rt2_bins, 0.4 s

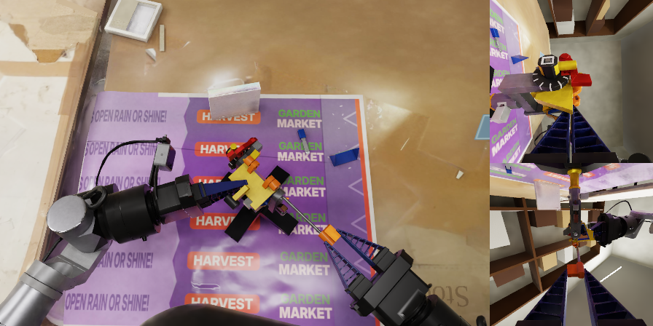R 286 -123 211, 55 83 -6, -83 55 -1, 27. L 352 45 199, 51 -86 6, -6 4 100, 5. Camera 153 -4 862, 34 7 -94, 21 -98 0

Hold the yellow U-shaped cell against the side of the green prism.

0 132 133 128 128 128 128 255 128 128 128 128 128 128 255
